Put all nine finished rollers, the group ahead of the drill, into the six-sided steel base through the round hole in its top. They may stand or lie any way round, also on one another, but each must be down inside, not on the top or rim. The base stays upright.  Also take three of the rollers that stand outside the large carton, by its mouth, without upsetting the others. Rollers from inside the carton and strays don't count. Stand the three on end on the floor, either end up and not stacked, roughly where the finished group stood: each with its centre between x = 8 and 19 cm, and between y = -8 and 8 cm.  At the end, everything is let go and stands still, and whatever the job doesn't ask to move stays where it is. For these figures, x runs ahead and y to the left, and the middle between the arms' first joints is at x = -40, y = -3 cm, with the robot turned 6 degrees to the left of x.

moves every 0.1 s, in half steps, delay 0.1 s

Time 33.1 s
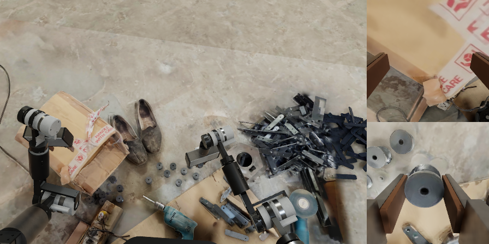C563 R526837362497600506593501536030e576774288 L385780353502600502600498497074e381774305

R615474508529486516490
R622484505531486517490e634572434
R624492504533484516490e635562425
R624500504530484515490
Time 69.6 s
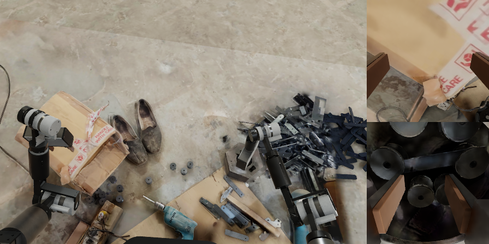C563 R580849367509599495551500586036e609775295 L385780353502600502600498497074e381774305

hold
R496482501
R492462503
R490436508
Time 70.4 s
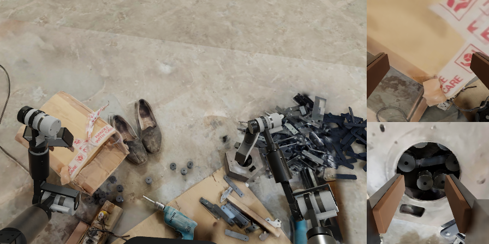C563 R574832369507600496551500586036e607771298 L385780353502600502600498497074e381774305

R391506497508506512500e432520481
R376516489508506512500
R374518490508506512500
R374524490509506514500
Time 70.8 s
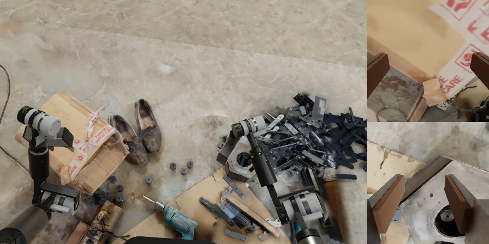C563 R551832369499600502555499583036e594773296 L385780353502600502600498497074e381774305

R374528490510506516500
R376530489509506514500
R378530489509508514500
R377530487509506514500
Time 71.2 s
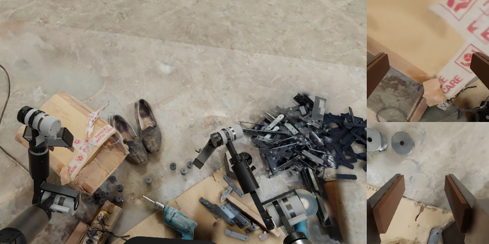C563 R523838367488599511560499580036e581774291 L385780353502600502600498497074e381774305

R378530489508506512500
R395524489506506511500
R412520490505504509500
R441514495504502505500
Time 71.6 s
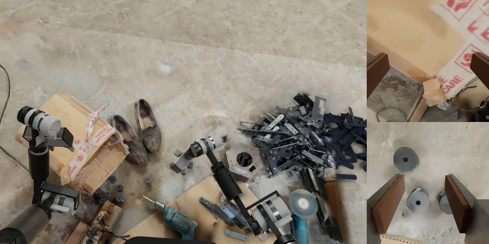C563 R499845366479596517564500577036e568773287 L385780353502600502600498497074e381774305

R465508495501502504500
R482504498
R496500499
hold
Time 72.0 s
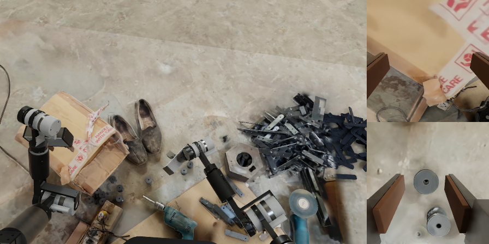C563 R492846365477596519564500576036e564771286 L385780353502600502600498497074e381774305

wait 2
R500514500500500500505
R500526500500500500505
R499536498
R500542500
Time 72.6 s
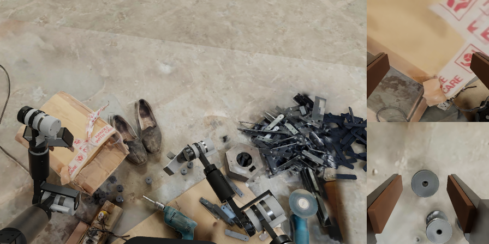C563 R492850365477595519565500576040e563770286 L385780353502600502600498497074e381774305

R502534499
R501524497
R499512498
hold
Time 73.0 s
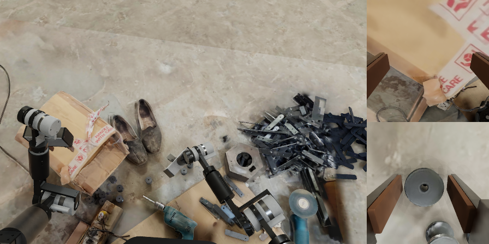C563 R492857365477596519565500576040e562769286 L385780353502600502600498497074e381774305

hold
hold
R500500500500500500480
R500500500500500500480
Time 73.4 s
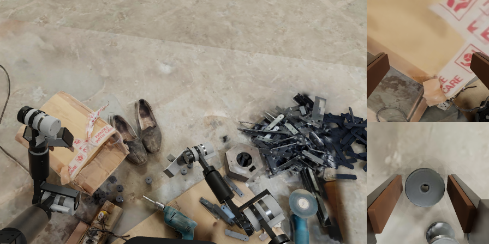C563 R492857365477596519565500576035e562769286 L385780353502600502600498497074e381774305

R500500500500500500492
R500500500500500500492
R500500500500500500491
R500480500
R500458500
R507430502
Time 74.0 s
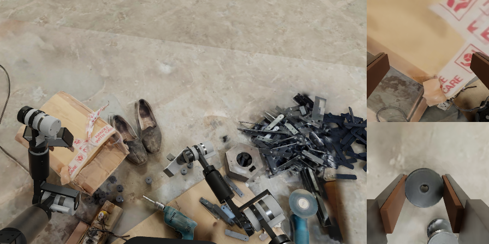C563 R492853365477596519564500577030e563770286 L385780353502600502600498497074e381774305

R513408502
R550430504500516500490
R584456505497532499490
R612476506497538499490
